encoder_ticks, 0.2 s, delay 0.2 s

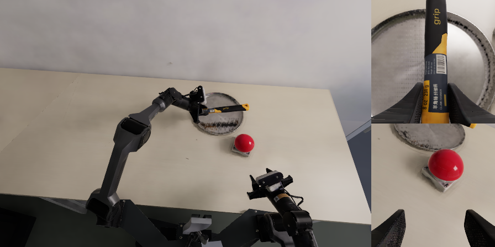R joints 2 15 -6 11 33 -27, 162 -254 147, 78 22 -59, 40 -90 19, 61. L joints -22 141 -109 -58 47 93, 479 -41 82, 18 -73 -66, -98 -19 -6, 25. Camera -112 27 959, 50 2 -86, 8 -100 2
2070,2218,1979,2174,2423,1737,61,1792,3651,806,1391,2588,3104,25

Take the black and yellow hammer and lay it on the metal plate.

2070,2218,1979,2174,2423,1737,62,1793,3661,812,1377,2620,3112,0
